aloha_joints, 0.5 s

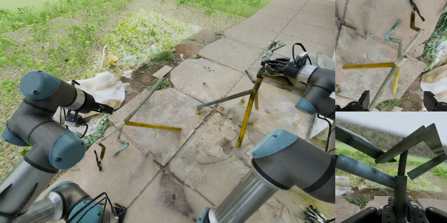R joints 59 -59 67 -143 -18 124, 832 -361 486, 68 69 -23, 73 -65 20, 21. L joints 71 -127 112 -103 -81 -16, 371 361 428, 49 0 -87, 1 100 0, 88. Camera 4 -19 945, 63 15 -76, 23 -97 0
[1.247, -2.218, 1.954, -1.793, -1.422, -0.274, 1.00, 1.024, -1.023, 1.173, -2.492, -0.316, 2.164, 0.24]

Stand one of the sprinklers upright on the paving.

[1.247, -2.218, 1.954, -1.793, -1.422, -0.274, 1.00, 1.021, -1.008, 1.156, -2.458, -0.314, 2.164, 0.00]
